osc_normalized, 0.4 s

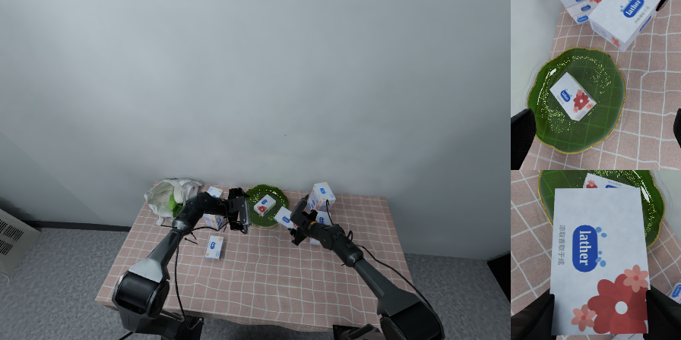R 353 -107 180, 53 34 -78, 79 -53 31, 54. L 360 85 249, 36 -60 -71, -93 -14 -35, 99. Camera -43 29 962, 65 4 -76, 7 -100 1

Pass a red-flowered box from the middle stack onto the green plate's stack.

[0.006, 0.119, -0.013, -0.058, -0.040, 0.245, 0.74, -0.014, -0.163, -0.019, 0.067, -0.054, -0.251, -0.99]
